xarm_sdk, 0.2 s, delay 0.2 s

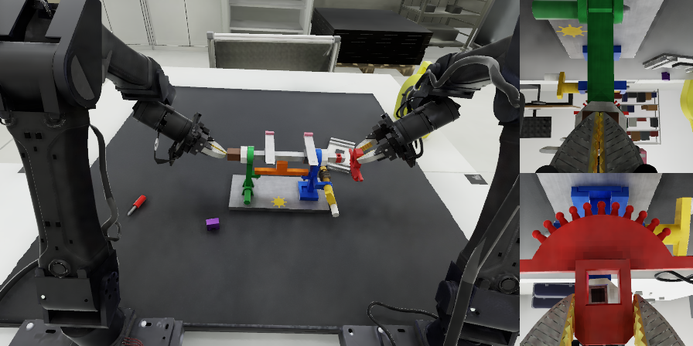R 360 -200 146, 0 75 -66, -100 0 -1, 28. L 361 127 132, 1 -82 -57, 100 1 0, 0. Camera -155 38 522, 76 -1 -65, 2 -100 4
right.set_servo_cartesian([359.9, -199.7, 145.5, -179.4, 48.9, -89.3])
right.set_gripper_position(267)
left.set_servo_cartesian([360.8, 127.4, 132.2, 179.9, 54.9, 90.5])
left.set_gripper_position(0)

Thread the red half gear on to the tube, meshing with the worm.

right.set_servo_cartesian([361.8, -191.5, 147.9, -179.5, 50.5, -89.1])
right.set_gripper_position(0)
